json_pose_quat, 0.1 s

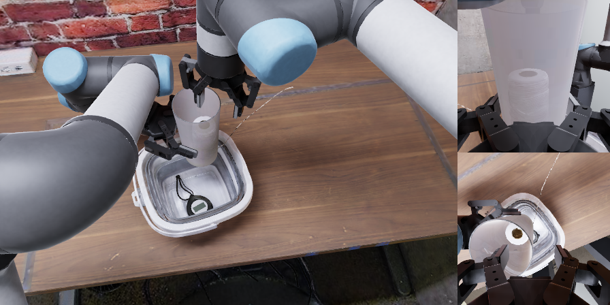R 478 56 331, 4 5 -100, -46 -88 -6, 60. L 496 93 215, -46 -88 -13, -88 47 0, 77. Camera 22 110 875, 54 -9 -84, -16 -99 0
{"right": {"position": [0.478, 0.056, 0.331], "rotation": [0.029, -0.971, 0.238, -0.013], "gripper": 0.060}, "left": {"position": [0.496, 0.093, 0.215], "rotation": [0.565, 0.387, -0.644, 0.342], "gripper": 0.077}}

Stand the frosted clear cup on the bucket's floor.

{"right": {"position": [0.478, 0.057, 0.315], "rotation": [0.028, -0.971, 0.238, -0.013]}, "left": {"gripper": 0.037}}
